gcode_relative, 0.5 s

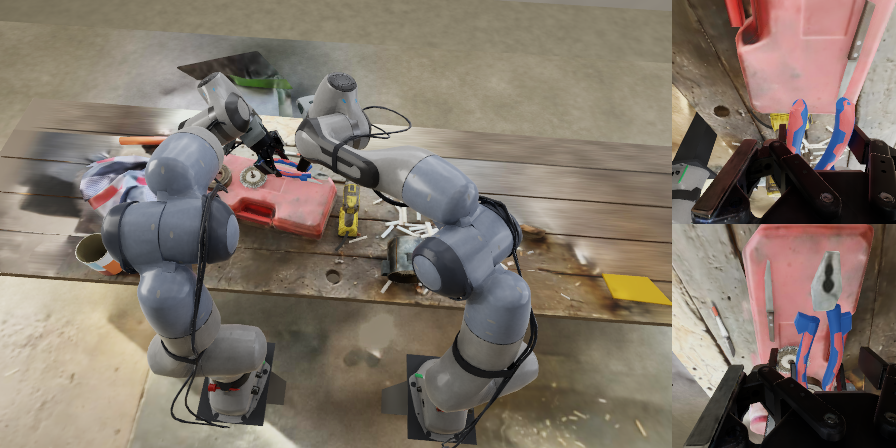R 579 161 298, 5 31 -95, -98 17 0, 79. L 581 234 248, -10 -46 -88, 98 -19 -1, 62. Camera -96 30 1200, 46 2 -89, 8 -100 2

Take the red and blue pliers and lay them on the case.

T1 G91 G1 X-6.5 Y-36.5 Z7.3 A-0.6 B0.2 C-0.9 S78.4
T2 G91 G1 X1.8 Y9.4 Z-57.9 A0.0 B0.0 C0.0 S21.7
